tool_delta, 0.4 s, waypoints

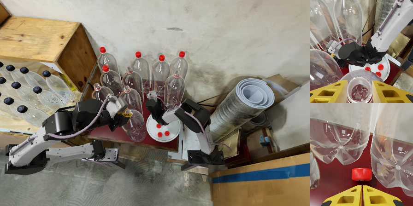R -12 863 520, -17 38 91, 97 -10 22, 0. L -112 565 268, 71 51 48, 56 0 -83, 25. Camera 913, 1 87 49, 100 -1 0

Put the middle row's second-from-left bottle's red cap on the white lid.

R497501501499500501533 L500500500500500500493
